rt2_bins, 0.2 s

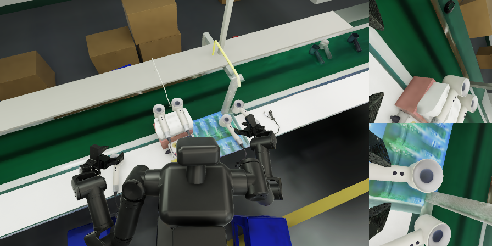R 481 -342 121, 60 33 -73, 56 -83 8, 61. L 269 445 267, 75 -30 -59, -38 -93 -1, 95. Camera -155 32 1355, 48 1 -88, -1 -100 -1

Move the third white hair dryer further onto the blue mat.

0 123 140 128 141 131 124 87 128 128 128 128 128 128 0
